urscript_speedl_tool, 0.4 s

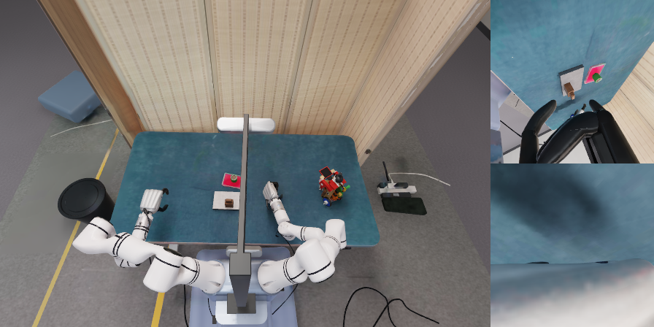R 186 1239 618, 38 87 30, -66 3 75, 54, tips -28 87 131, -43 131 148, -35 73 84, -48 74 69, -61 80 56. L -362 1090 500, 64 70 32, 3 -44 90, 45, tips 30 87 121, 52 128 139, 44 73 82, 57 75 69, 70 80 55. Camera 1303, 1 84 54, 100 -1 0

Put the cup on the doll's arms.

speedl(in_tool([0.043, 0.101, -0.043, -0.08, 0.14, -0.10]), a=5) # right
rq_move(107) # right
set_thumb([0.000, 0.000, 0.000]) # right
set_index([0.000, 0.000, 0.000]) # right
set_middle([0.000, 0.000, 0.000]) # right
set_ring([0.000, 0.000, 0.000]) # right
set_little([0.000, 0.000, 0.000]) # right
speedl(in_tool([0.000, 0.000, 0.000, 0.00, 0.00, 0.00]), a=5) # left
rq_move(132) # left
set_thumb([0.000, 0.000, 0.000]) # left
set_index([0.000, 0.000, 0.000]) # left
set_middle([0.000, 0.000, 0.000]) # left
set_ring([0.000, 0.000, 0.000]) # left
set_little([0.000, 0.000, 0.000]) # left
